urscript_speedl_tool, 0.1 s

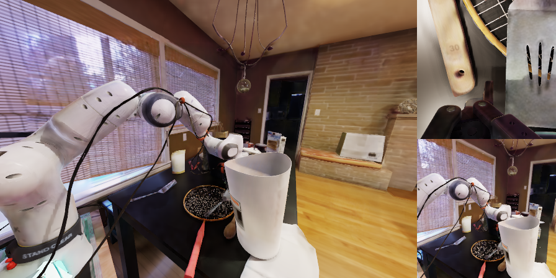R 154 473 727, 0 100 1, -80 0 61, 73. Camera 510, 0 21 98, 100 -1 0

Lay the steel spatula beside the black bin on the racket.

speedl(in_tool([0.053, 0.097, -0.149, 0.01, -0.06, 0.09]), a=5)
rq_move(44)
